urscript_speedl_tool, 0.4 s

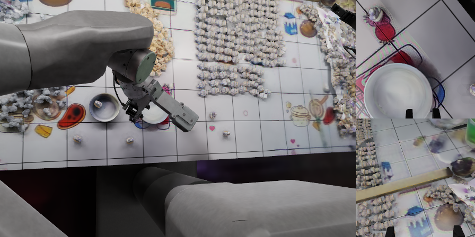R 658 471 406, 18 56 81, 98 1 -22, 70. L 100 638 118, 27 95 -18, -56 0 -83, 24. Camera 699, 29 94 15, 95 -30 0

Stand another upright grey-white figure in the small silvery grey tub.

speedl(in_tool([0.000, 0.000, 0.000, 0.00, 0.00, 0.00]), a=5) # right
rq_move(0) # right
speedl(in_tool([0.123, -0.057, 0.044, 0.08, -0.04, -0.25]), a=5) # left
rq_move(167) # left
